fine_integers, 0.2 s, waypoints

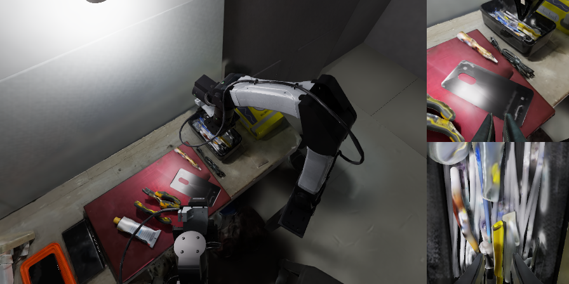R 348 -367 69, 11 -7 -99, -31 -95 3, 22. L 256 -92 147, 45 -75 -49, -84 -53 3, 10. Camera 152 3 759, 25 -41 -88, -86 -52 0
34833,-36727,6936,30506,-4753,1797,2226,25593,-9155,14673,20603,-11104,11874,950

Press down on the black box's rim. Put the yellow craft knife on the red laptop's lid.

34978,-36824,8032,30712,-4557,2300,2180,24637,-11779,14212,20128,-11545,11958,923
